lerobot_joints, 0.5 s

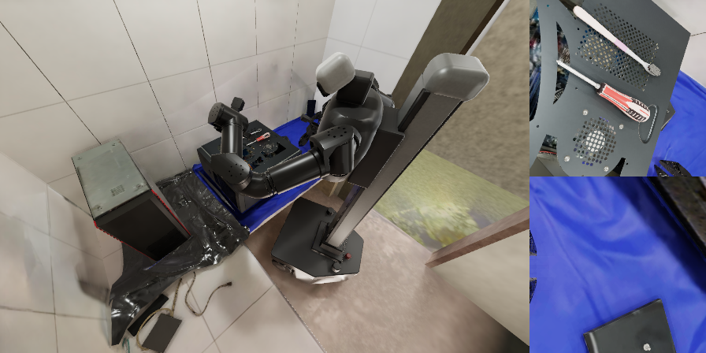R joints 47 -42 -24 -131 -27 53 21, 259 -381 49, 42 19 -89, 41 -91 0, 18. L joints -75 44 -65 -108 38 56 -56, 468 23 312, 0 -63 -78, -100 0 0, 92. Camera 15 706 944, 29 -58 -76, -89 -45 1
{"right_j1.pos": 47.0, "right_j2.pos": -42.0, "right_j3.pos": -24.4, "right_j4.pos": -131.4, "right_j5.pos": -27.1, "right_j6.pos": 53.3, "right_j7.pos": 21.3, "right_grip.pos": 19, "left_j1.pos": -75.3, "left_j2.pos": 43.6, "left_j3.pos": -65.3, "left_j4.pos": -107.7, "left_j5.pos": 37.7, "left_j6.pos": 55.8, "left_j7.pos": -55.6, "left_grip.pos": 100}

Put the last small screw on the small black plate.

{"right_j1.pos": 65.9, "right_j2.pos": -20.3, "right_j3.pos": -22.6, "right_j4.pos": -145.5, "right_j5.pos": -20.3, "right_j6.pos": 48.2, "right_j7.pos": 10.8, "right_grip.pos": 22, "left_j1.pos": -75.3, "left_j2.pos": 43.6, "left_j3.pos": -65.3, "left_j4.pos": -107.7, "left_j5.pos": 37.7, "left_j6.pos": 55.8, "left_j7.pos": -55.6, "left_grip.pos": 100}
